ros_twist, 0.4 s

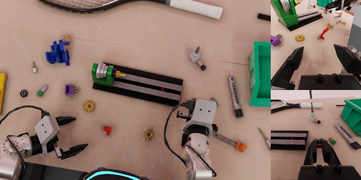R 334 -136 51, 87 4 -49, 3 -100 -2, 11. L 185 161 44, 52 -76 -40, -75 -63 22, 82. Camera 81 -19 936, 27 6 -96, 22 -98 0

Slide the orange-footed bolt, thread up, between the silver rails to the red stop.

right_twist: {linear: {x: 0.031, y: 0.021, z: -0.033}, angular: {x: -0.05, y: 0.00, z: -0.08}}
right_gripper: {position: 0.000}
left_twist: {linear: {x: 0.000, y: 0.000, z: 0.000}, angular: {x: 0.00, y: 0.00, z: 0.00}}
left_gripper: {position: 0.082}
